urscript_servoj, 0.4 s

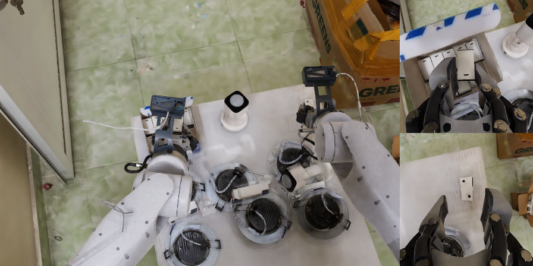R joints -67 -58 59 -74 -52 23 44, 571 -300 63, 64 -6 -76, -10 -99 0, 49. L joints 62 -82 -34 -71 55 31 -27, 553 20 107, 78 -19 -60, -24 -97 0, 23. Camera 130 34 1128, 37 -5 -93, -15 -99 0
servoj([-1.1755, -1.0205, 1.0377, -1.2947, -0.9009, 0.4048, 0.7728]) # right
rq_move(157) # right
servoj([1.0829, -1.4319, -0.5936, -1.2380, 0.9666, 0.5418, -0.4773]) # left
rq_move(209) # left

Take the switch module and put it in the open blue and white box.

servoj([-1.1702, -1.0340, 1.0360, -1.2619, -0.9018, 0.3950, 0.7508]) # right
rq_move(154) # right
servoj([1.0712, -1.4453, -0.5979, -1.2065, 0.9629, 0.5269, -0.4656]) # left
rq_move(240) # left
